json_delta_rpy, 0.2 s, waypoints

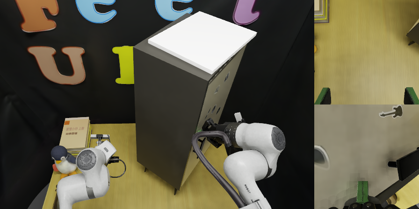R 347 -56 646, 59 46 -66, -53 -40 -75, 0. L 353 379 421, 51 -1 -86, 1 -100 1, 91. Camera -246 191 1418, 70 -6 -71, -4 -100 4

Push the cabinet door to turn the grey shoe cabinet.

{"right": {"position": {"x": -0.7, "y": -9.0, "z": 0.0}, "rotation": {"roll": -0.1, "pitch": -0.1, "yaw": 0.2}}, "left": {"position": {"x": -1.3, "y": -5.8, "z": 5.9}, "rotation": {"roll": 0.5, "pitch": -0.3, "yaw": -0.5}, "grip": 0.56}}
